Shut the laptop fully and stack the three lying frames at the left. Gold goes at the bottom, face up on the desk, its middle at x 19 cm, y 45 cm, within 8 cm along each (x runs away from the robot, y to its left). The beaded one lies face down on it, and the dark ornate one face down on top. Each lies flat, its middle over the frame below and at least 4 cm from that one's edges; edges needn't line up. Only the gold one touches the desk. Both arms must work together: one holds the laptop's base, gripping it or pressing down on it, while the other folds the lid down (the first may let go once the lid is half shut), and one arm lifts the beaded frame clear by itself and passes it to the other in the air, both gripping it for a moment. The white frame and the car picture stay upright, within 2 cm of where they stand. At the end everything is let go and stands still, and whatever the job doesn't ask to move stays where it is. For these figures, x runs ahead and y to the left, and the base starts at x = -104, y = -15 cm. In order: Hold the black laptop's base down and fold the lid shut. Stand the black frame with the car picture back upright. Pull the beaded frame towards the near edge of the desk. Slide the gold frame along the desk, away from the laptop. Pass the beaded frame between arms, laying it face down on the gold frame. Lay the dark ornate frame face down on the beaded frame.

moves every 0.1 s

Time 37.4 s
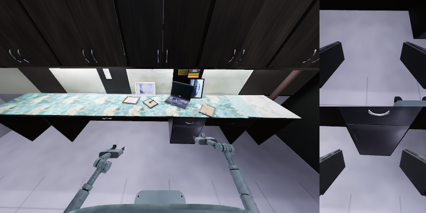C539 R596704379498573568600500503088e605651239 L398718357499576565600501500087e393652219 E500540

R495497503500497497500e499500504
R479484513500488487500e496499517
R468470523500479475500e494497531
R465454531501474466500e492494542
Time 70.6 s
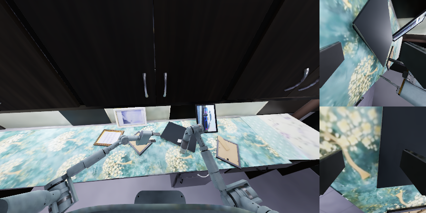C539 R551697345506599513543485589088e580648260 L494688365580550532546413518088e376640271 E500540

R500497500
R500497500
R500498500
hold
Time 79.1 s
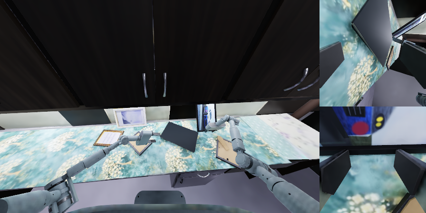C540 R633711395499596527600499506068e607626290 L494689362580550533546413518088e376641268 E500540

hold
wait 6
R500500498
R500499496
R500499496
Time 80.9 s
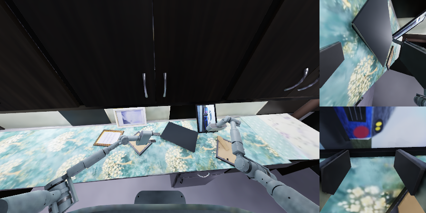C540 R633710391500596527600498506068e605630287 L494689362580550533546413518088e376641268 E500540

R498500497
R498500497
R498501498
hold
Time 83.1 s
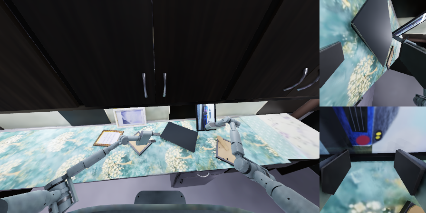C540 R631708400498592538600499506068e605630287 L494689362580550533546413518088e376641268 E500540

R499499507
R499499507502500500500
R499498507503500500500
R498499506
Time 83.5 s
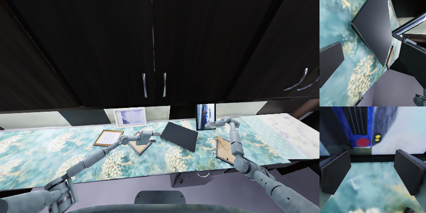C540 R631707402498591542600499506068e604630287 L494689362580550533546413518088e376641268 E500540

R499499507502500501500
R499498508503500501500
R499499508
R499499508502500500500
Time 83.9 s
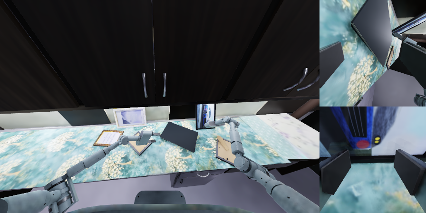C540 R631706406497589545600500506068e605629288 L494689362580550533546413518088e376641268 E500540

R498498509503500500500
R498499509503500500500
R498500509503500501500
R498500509
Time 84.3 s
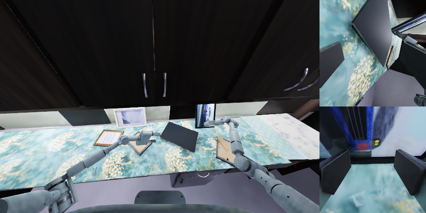C540 R630705410497587549600500506068e605628288 L494689362580550533546413518088e376641268 E500540

R499499509502500500500
R499498510503500500500
R498499509502500500500
R498500505
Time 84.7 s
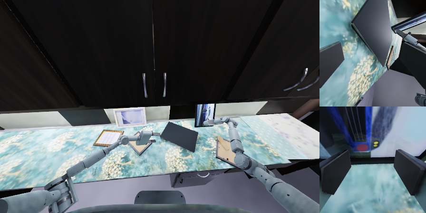C540 R630705414497585552600500506068e605627290 L494689362580550533546413518088e376641268 E500540

R499500505501500500500
R499499506502500500500
R499499505
R499500506502499500500
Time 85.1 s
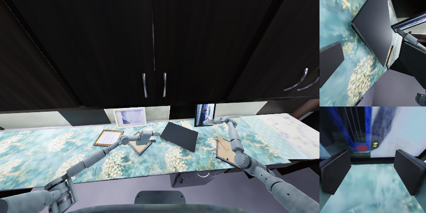C540 R630704416497584554600500506068e606626291 L494689362580550533546413518088e376641268 E500540

R499500506
R498500504501500501500
R499500504
R499500503
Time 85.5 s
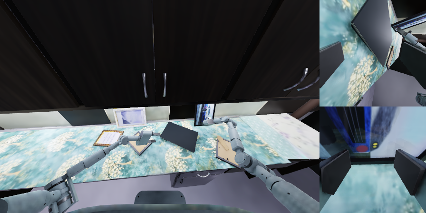C540 R630704418496583555600501506068e606625291 L494689362580550533546413518088e376641268 E500540

R499500504501500500500
R499500504
R499500504
R499500504501500500500
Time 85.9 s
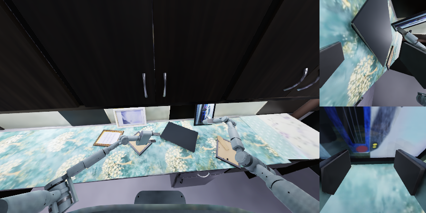C540 R630704419496582556600501506068e607624292 L494689362580550533546413518088e376641268 E500540

R499499504
R499500503501500500500
R499500503
R499500503
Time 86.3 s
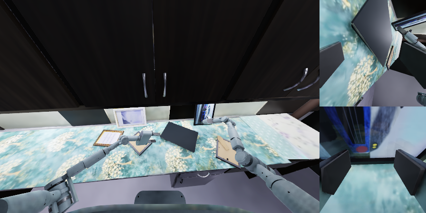C540 R630704420496582558600500506068e607624292 L494689362580550533546413518088e376641268 E500540

R499499504501500500500
R499499504
R499501502
hold
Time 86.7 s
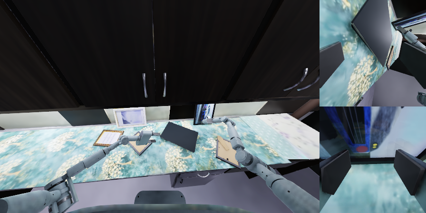C540 R629704421496581558600500506068e607623293 L494689362580550533546413518088e376641268 E500540

hold
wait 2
R499499499
R499499497
R500500497
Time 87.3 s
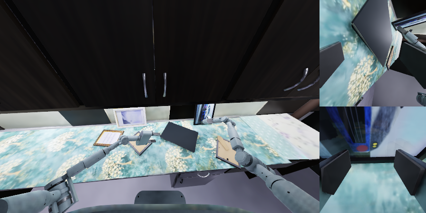C540 R630703421497581558600500506068e606624292 L494689362580550533546413518088e376641268 E500540

R500500497
R500500497
hold
hold
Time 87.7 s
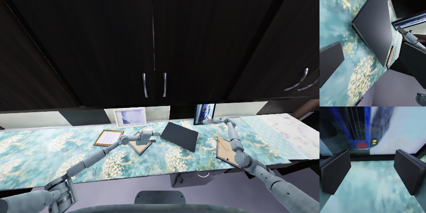C540 R630703420497581558600500506068e606626291 L494689362580550533546413518088e376641268 E500540

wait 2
R506501496499501501500e502502498
R524501483496505502500e510505494
R544501467492511503500e519508488
R559499452488516504500e527509484
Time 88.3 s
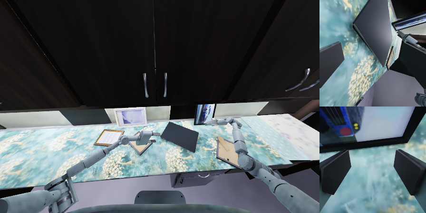C540 R641704409498586550600505494068e611628288 L494689362580550533546413518088e376641268 E500540

R567495441486519503500e532508482
R568490434485521502500e534507480
R560487434486521501500e532506479
R550485440488519499500e529504481
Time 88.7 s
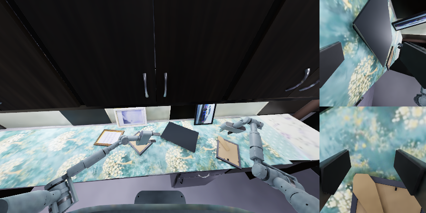C540 R667699381508595529592504462068e624631279 L494689362580550533546413518088e376641268 E500540

R537486452490515499500e523502485
R523491472494510499500e514500492
R509497490498504499500e505500497
R502500499
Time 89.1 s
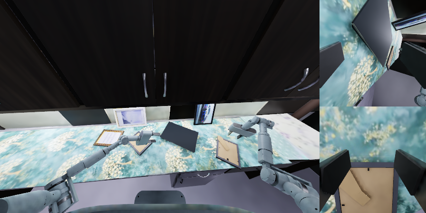C540 R677695371513597521587499450068e630631276 L494689362580550533546413518088e376641268 E500540

hold
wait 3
L501501501498500502500e503500502
L501501504495500505500e508497510
L499499510491499508500e513492520
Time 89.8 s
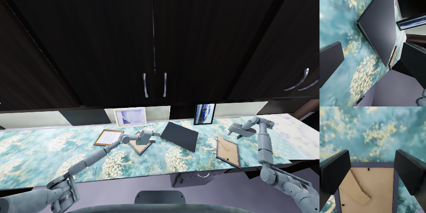C540 R676696371513597520587499450068e630631276 L493691362577556529551417524088e378639271 E500540

L494498516487498512500e518488528
L488495520486495515500e523484533
L483489525487491517500e524481534
L478485526488489518500e524479533
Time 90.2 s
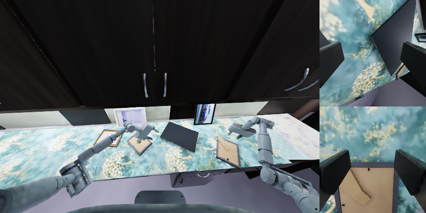C540 R676696370513597520587499450068e630631276 L486689370558579521565440546088e387633284 E500540

L477482524490488516500e521480528
L479483518493489513500e516484521
L488488512497493507500e509490512
L497494505500497502500e503496504
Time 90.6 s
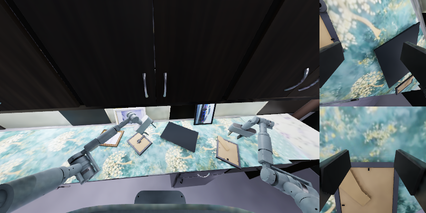C540 R676696370513597520587499450068e630631276 L478683377542588521566455560088e393627292 E500540

hold
hold
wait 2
L490506504498497503500e501499502
L461518514496489510500e503497504
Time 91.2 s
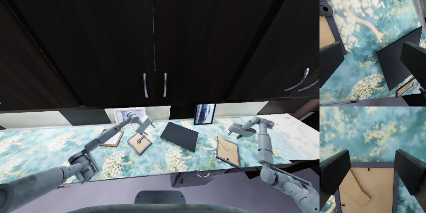C540 R676696370513597520587499450068e630631276 L474686379536591521565459564088e394626293 E500540

L427528523493478518500e505495505
L402531522491470523500e508493508
L389527513491466527500e509492508
L388517502493465528500e509491509
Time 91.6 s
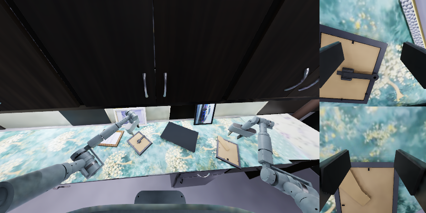C540 R676696370513597520587499450068e630631276 L429698385491598515536489592088e397623295 E500540

L400507491494468526500e508492508
L425499487496475521500e508493506
L456497490498485513500e505496504
L486498497499495504500e502498502
